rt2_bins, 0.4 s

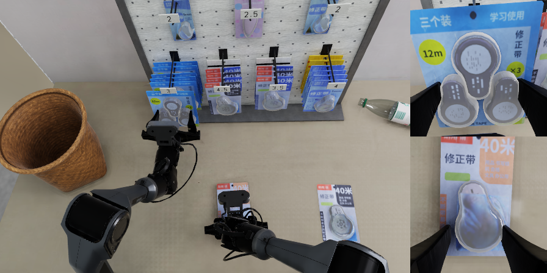R 205 23 34, 29 4 -96, 11 -99 -1, 64. L 480 206 183, 100 1 -10, 1 -100 -1, 92. Camera 4 -2 927, 48 13 -87, 8 -99 -11

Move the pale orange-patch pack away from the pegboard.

0 129 127 123 128 128 128 198 139 128 123 127 127 130 124
